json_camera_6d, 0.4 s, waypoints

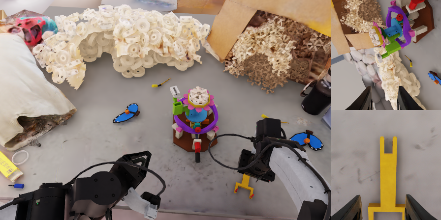R 274 197 729, 5 42 90, 94 29 -19, 44. L -52 121 548, 53 -39 75, -44 63 64, 28. Camera 752, 0 -62 -78
{"right": {"position": [0.274, 0.197, 0.729], "rotation": [0.348, -0.856, 0.381, 0.936, 0.294, -0.193], "gripper": 0.044}, "left": {"position": [-0.052, 0.121, 0.548], "rotation": [0.725, 0.670, -0.159, -0.442, 0.630, 0.638], "gripper": 0.028}}

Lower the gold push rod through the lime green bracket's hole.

{"right": {"position": [0.281, 0.195, 0.735], "rotation": [0.358, -0.863, 0.355, 0.929, 0.293, -0.224], "gripper": 0.045}, "left": {"position": [-0.053, 0.122, 0.543], "rotation": [0.714, 0.677, -0.181, -0.431, 0.627, 0.649], "gripper": 0.027}}
